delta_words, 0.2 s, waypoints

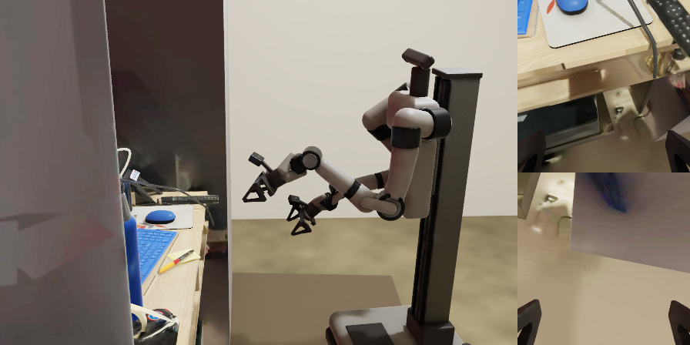R 132 1000 2117, -72 69 6, -14 -23 96, 89. L -30 719 1764, -80 57 19, 24 0 97, 83. Base. Camera 821, 0 34 94, 100 0 0

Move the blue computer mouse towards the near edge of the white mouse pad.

R down 1 tipaway 0 L right 0 ccw 1 open 1 B510500500
